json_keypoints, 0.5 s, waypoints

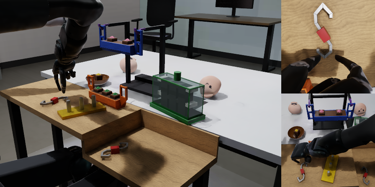R 392 163 42, 1 0 -100, 16 99 0, 25, tips -4 94 168, -4 138 184, -15 93 120, -33 96 122, -55 97 119. L 530 294 282, 89 43 -16, 44 -90 1, 42, tips -1 106 160, -1 170 167, 8 104 106, 27 105 107, 46 109 110. Camera -155 -801 418, 67 66 -34, 70 -72 -1
{"right": {"points": [390.2, 162.7, 162.5, 388.0, 140.4, 42.5, 395.2, 184.7, 42.5], "thumb": [-3.6, 94.0, 168.5], "index": [-4.1, 138.2, 184.2], "middle": [-15.5, 92.8, 119.7], "ring": [-33.3, 95.6, 122.1], "little": [-54.7, 96.5, 119.4]}, "left": {"points": [423.5, 242.7, 301.7, 543.6, 266.6, 282.3, 516.4, 322.2, 281.7], "thumb": [-0.9, 106.3, 159.6], "index": [-0.8, 170.3, 167.2], "middle": [8.4, 103.8, 106.2], "ring": [27.1, 104.9, 106.9], "little": [45.7, 109.4, 109.6]}}

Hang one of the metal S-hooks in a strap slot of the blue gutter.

{"right": {"points": [380.1, 170.9, 128.2, 377.9, 150.6, 8.2, 384.6, 191.8, 8.3], "thumb": [-3.6, 93.9, 168.5], "index": [-4.1, 138.3, 184.2]}, "left": {"points": [423.6, 242.6, 301.8, 544.6, 264.5, 282.4, 515.3, 324.5, 281.7], "thumb": [-0.8, 107.1, 159.4], "index": [-0.8, 169.8, 167.2]}}
